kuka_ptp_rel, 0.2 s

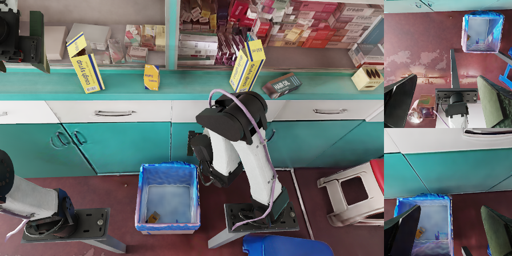R joints 42 130 17 74 40 25, 289 -140 825, 88 -7 -47, -7 -100 3, 87. L joints 10 85 111 -88 6 10, 271 309 1220, 48 -2 -88, -2 -100 1, 87. Camera -119 6 1611, 51 -11 -85, -5 -99 9

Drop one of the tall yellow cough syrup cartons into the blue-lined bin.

R: PTP_REL {A1 -10.23, A2 -15.81, A3 -1.31, A4 -11.13, A5 -11.07, A6 -6.62}
R: GRIP(87.0)
